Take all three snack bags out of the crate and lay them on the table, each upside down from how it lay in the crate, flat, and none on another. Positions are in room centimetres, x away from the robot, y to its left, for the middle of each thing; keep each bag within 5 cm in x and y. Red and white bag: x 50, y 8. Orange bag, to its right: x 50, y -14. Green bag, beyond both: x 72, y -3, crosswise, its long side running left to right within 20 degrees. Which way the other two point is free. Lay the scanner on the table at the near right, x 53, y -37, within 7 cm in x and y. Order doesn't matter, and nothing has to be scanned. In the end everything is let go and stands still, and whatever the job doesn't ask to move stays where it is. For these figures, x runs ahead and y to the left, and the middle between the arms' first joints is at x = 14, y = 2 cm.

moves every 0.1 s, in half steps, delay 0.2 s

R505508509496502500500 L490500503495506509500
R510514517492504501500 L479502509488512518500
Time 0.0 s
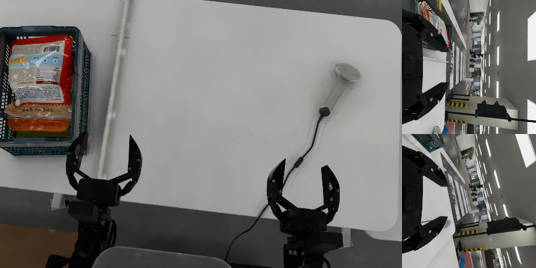C575 R555758307508509599596524490094e553722163 L451753323510502599599498490094e420726178

R523522536484508500500e548512530 L454496518480520533500e381480519
R532532548478510501500e564518544 L440496522475528541500e355470534
R527530559476508499500 L435490526474534548500
R527532559474510501500 L433494526472532548500
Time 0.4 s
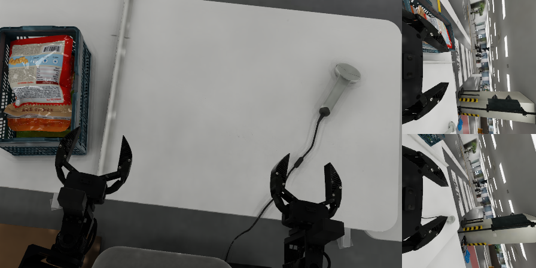C575 R559764311514519597595524482094e556724166 L446757324520518596597512477094e408724181

R534528560476510501494e533528570 L427492531474532550500
R538528560476512499494e536526580 L428494533474534548500
R536532560475510497493 L426498535476532547500
R530532561476510501495 L424500536476532547500
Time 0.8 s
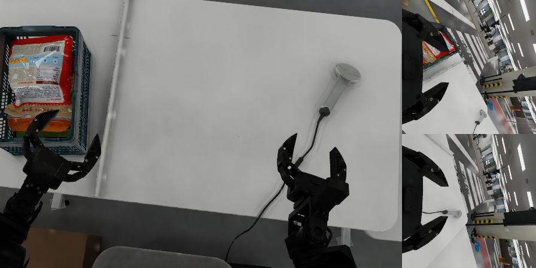C575 R567773323522541589593519468091e563730181 L431759329533552579576536445094e381714197

R538532562474512501500 L426512533472532548500
R538532562474514501500e511514605 L424518534472532550500
R538530564476514499500e513506609 L429528531470532550500
R536534562476510499500 L427534529470532550500
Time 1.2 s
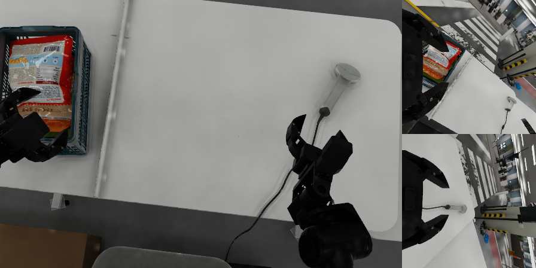C575 R573782334529558576589512457086e565734199 L416762334527577558545543422094e366700220

R534534560476510501495 L429536527470532548500
R535534558474512501495 L435540526469532546500
R526522547482510500495 L455528524478522533500
R519512536490506501500e514480563 L470522518485516522500
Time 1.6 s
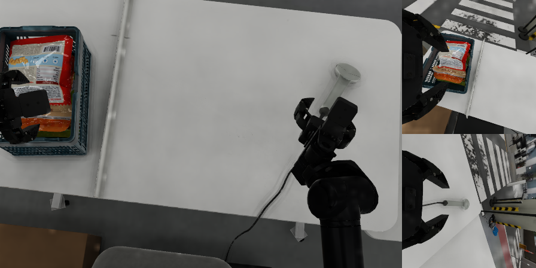C575 R579790343534570563586504450085e566734217 L403769338510592537514535408094e363691237

R508510517494502501500e518486530 L485510510493508511500
R509500507 L496504502
hold
hold
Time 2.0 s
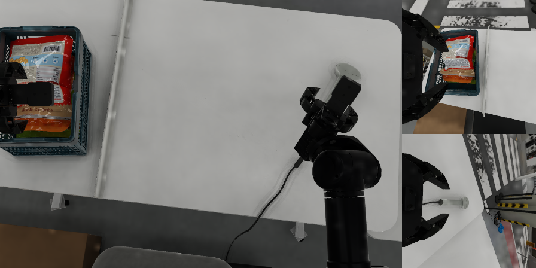C575 R582793349536574557584500446081e566731229 L398772341500596528501528404094e367693245

hold
R504508503 L503518506502500502500
R507516507 L505536511504500501500
R511526509500500500495 L508558513504500500500
R512532513500500500495 L506570515506500499500
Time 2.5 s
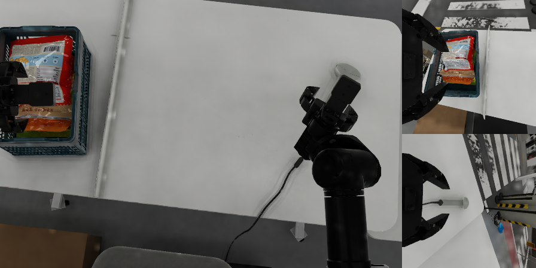C575 R582793349536574557585500447081e566731230 L398774343500596529500529404094e368695245

R514532512 L505572511506500499500
R514538516500502500495e511488525 L502554502
R517544520e510484531 L499538494
R519548520498500498494 L497528494
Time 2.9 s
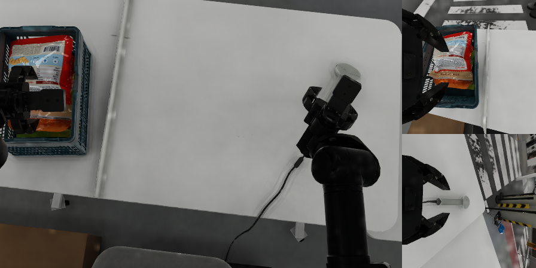C575 R585801352535574557584501446076e566730234 L400787346500594534500534406094e372701246

R517544522500500498495 L499530490
R510534519500500500495 L499522504508500501500
R508526513 L500516516516500500500
R508520515 L500514516520500500500
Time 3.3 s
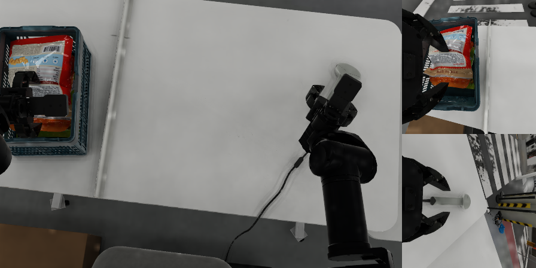C575 R588810356536574556584500446070e566727240 L399792346500593537500537407094e373703245

R506520515 L500512516520500500500
R503516512 L500506520522500499500
R503510510 L501500526524500499500
R501504506500498500460e509490511 L502482516524500501500
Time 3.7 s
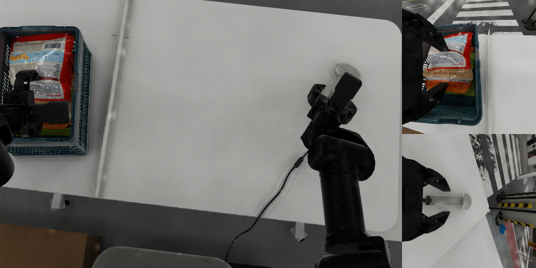C575 R590813358536574556584500446069e565725244 L399793351500587550500550413094e373705242

R498500502500498500460e513494504 L502466504522500501500
R504498500500500496460 L502452500520500500500
R500498502500500500460 L500446500520500500500
R498500502500500500469 L499444504524500499500
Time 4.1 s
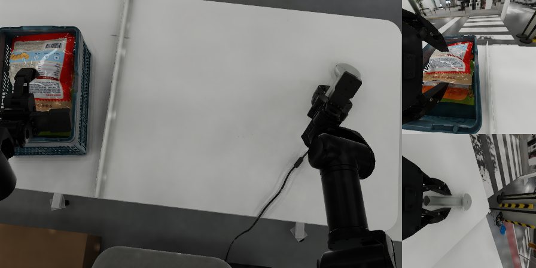C575 R590814359536575556584500446037e566724246 L400788353500577564500564423094e371705238

R498500502502500500469 L501446508526500499500
R500500502502500500469 L499460504528500501495
L500470502530500500495
L497488494524500499475
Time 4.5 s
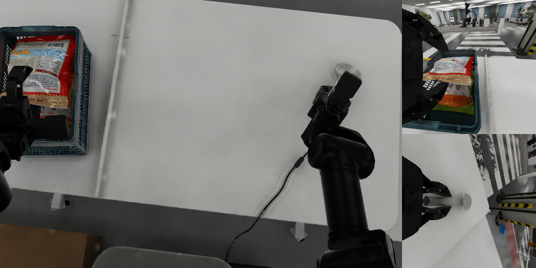C575 R590814359536574556584500446032e566724246 L400777355500564577500577436094e368702233

L497494492520500500477
R500494496e516496496 L499508492514500500461
R499486494e523498489 L499520492508500501470
R507472489 L498514496504500500460
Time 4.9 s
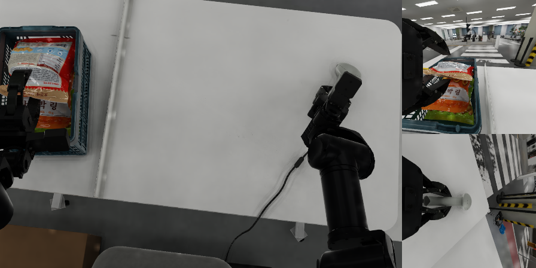C575 R590814359535575556584501446032e567724245 L400775354500548588500588452068e368704228

R504462485 L498508498500500500460
R506458483 L498488496500500500460
R508458483 L497474492502498500467
R507468489 L500450484508500501475
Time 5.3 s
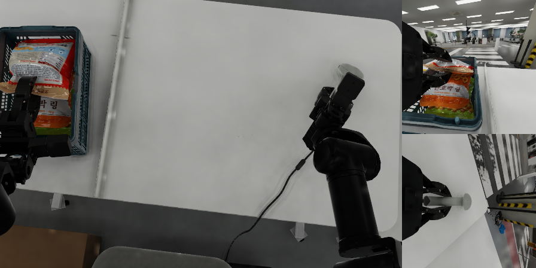C575 R591808356536574556584500446032e572724241 L400776353500547588500588453027e368704226

R505478493 L503432477514500500476
R501488496 L502452484510500499476
R502494498 L506454481512502499476
R504498500 L504446479516500500490
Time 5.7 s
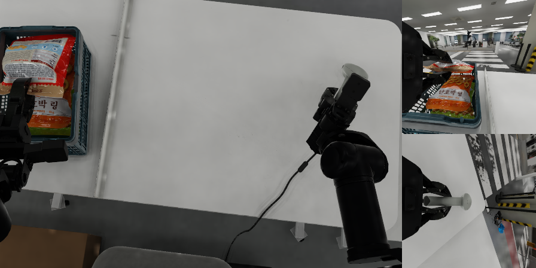C575 R591803354536574557584500446032e575725237 L399767350499542591500591458026e365700224

R504496500 L505446479514500500490
R504498500 L504466485508500501490
R502498502 L503470490510500501490
R502498502 L503470490512500501490
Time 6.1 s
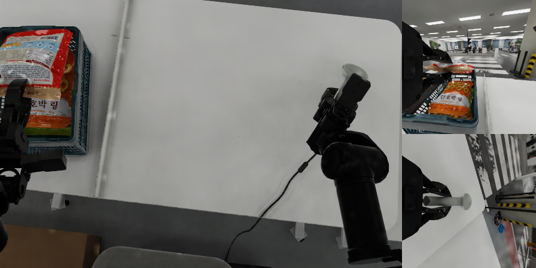C575 R591803354536574557584500447032e575725237 L400758346500534594500594466026e362695221

R502496502 L503474490510500501490
R502496502 L503476494508500501490
R502496502 L503478496508502499490
R502496502 L501480496508502499490
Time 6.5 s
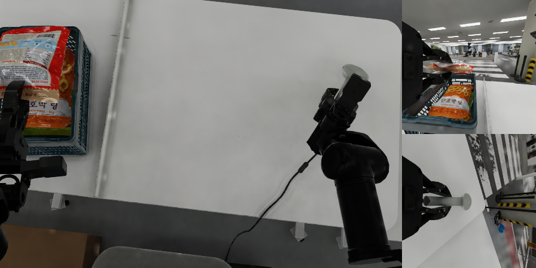C575 R591803354536574557584500446032e575725237 L401753343499527596500596473026e362694219

R502496502 L501484496506500501490
L503482496506500501490
L503482496506500499490
L502490498
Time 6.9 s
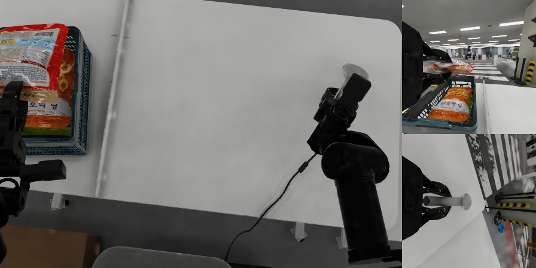C575 R592803354536574557584500446032e575725237 L401750342500522597500597478025e361693218

L500494502
L500494502
L500496502
L500496502
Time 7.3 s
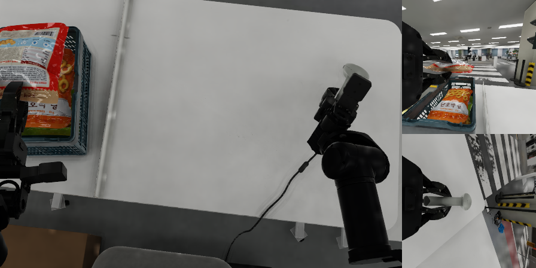C575 R592803354536574557584500446032e577725235 L402749342500521598500598479025e361692217

L500496502
L500496502
L500496502
L500496502
L500496502
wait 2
R500496486500496500490 L515494488501502488490
R503492473500490500490 L531490476501504476490
R509490444498482500490 L558486450503508457490
R509490424498476500490 L576482434503508441490
R513492412500472498490 L581488425500508436490
R509498406500472498490 L580490428498506436490
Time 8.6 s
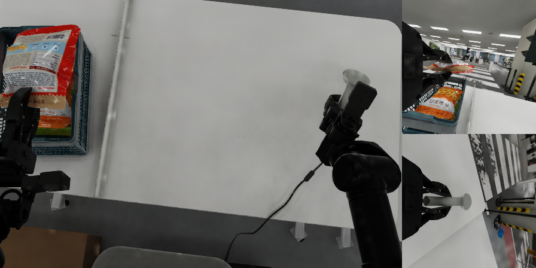C575 R593800345529574560590501456032e584723225 L413745334510517598528594480025e361692210

R510504404498474500490 L576496430492504436490
R511506406498474500490 L576496432490502437490
R515512407500476498490 L569500437484500437490
R513520406498476498490 L565510442476500436490
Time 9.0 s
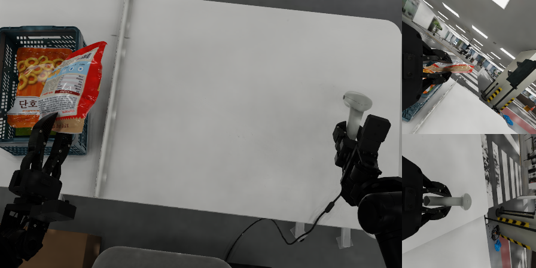C575 R594799329518574565596501473032e596716210 L428743321520514597562575477025e364694199

R510530404496476500490 L558514448474500439490
R515532409498478498490 L555516453474502439490
R514542416498482498490e508474455 L549522456473502441490
R511548422498484500490e499486462 L543526458471500441490
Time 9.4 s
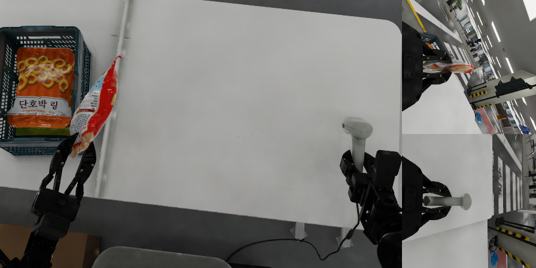C575 R597802312506574567600501490032e604706197 L440744311527518595588535468025e369697190

R510542450498492500490 L541532461471498441490
R505532475 L542534463473498441490
R497522492 L542538463471496441490
R498522496 L540540463471494441490
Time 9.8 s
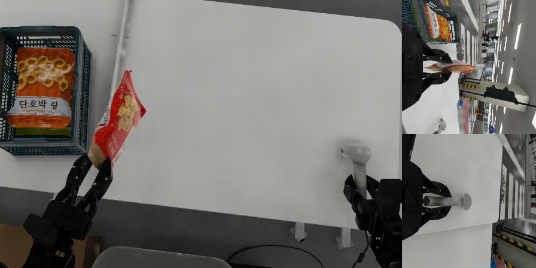C575 R599810300501575566600500499032e604704191 L451750302538523590592481466025e375701183

R500520498 L542544463469490443490
R498514500 L542550463469486445490
R498506502 L544554462467484446490
L540564465461482448490
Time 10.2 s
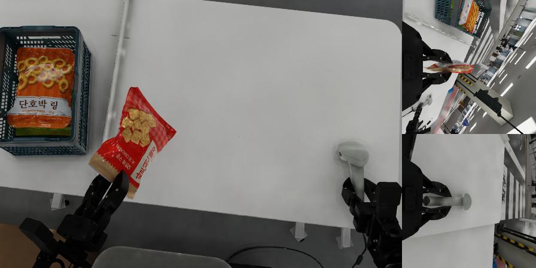C575 R599813299500575566600500499032e603706191 L457757296541525587580444479025e382705178

R498500500500500500540 L536570467460484451490
R498500500500500500540 L537574469460484451490
R500502500500500500540 L533586472458484455490
R500502498500500500524 L533594474456484455490
